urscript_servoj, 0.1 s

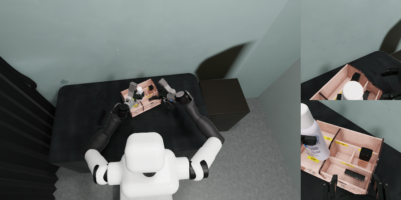R joints 47 41 -45 -88 47 45 18, 579 -74 196, 53 59 -61, 74 -67 0, 71. L joints -35 25 36 -107 -54 50 22, 570 51 244, 80 -41 -44, -46 -89 0, 44. Camera -105 -3 1369, 47 -1 -88, -4 -100 0
servoj([0.8273, 0.7165, -0.7857, -1.5364, 0.8264, 0.7851, 0.3094]) # right
rq_move(4) # right
servoj([-0.6144, 0.4379, 0.6356, -1.8622, -0.9400, 0.8725, 0.3857]) # left
rq_move(101) # left

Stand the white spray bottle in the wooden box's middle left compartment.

servoj([0.8269, 0.7204, -0.7836, -1.5378, 0.8264, 0.7834, 0.3084]) # right
rq_move(0) # right
servoj([-0.6809, 0.4038, 0.6681, -1.7532, -0.9134, 0.8399, 0.3420]) # left
rq_move(255) # left
